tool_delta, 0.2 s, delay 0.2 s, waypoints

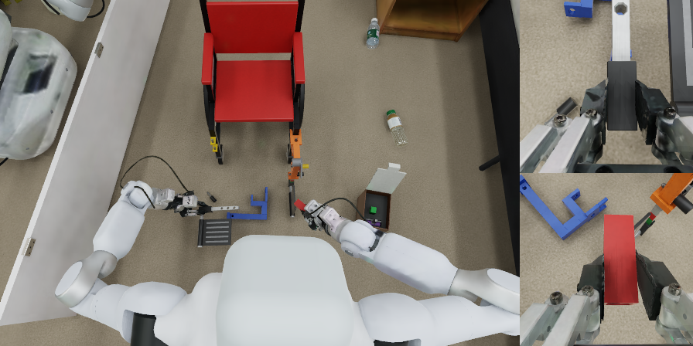R 158 1201 311, -40 77 50, 68 -11 72, 24. L -204 1323 339, 71 71 1, 0 2 -100, 22. Camera 1440, 0 94 35, 100 0 0

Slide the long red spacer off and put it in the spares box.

R429581475474499528476 L528502511504518496478
